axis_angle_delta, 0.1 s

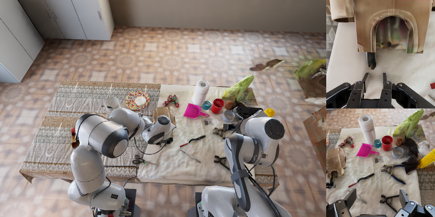R 346 -358 384, 47 0 -88, -2 -100 -2, 88. L 374 19 12, -3 0 -100, 14 -99 0, 32. Camera -101 3 1229, 54 2 -84, 5 -100 1

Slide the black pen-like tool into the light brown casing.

left position: -0.5 0.2 0.5; rotation: -0.02 -0.83 0.56 1.8; gripper: 2.9
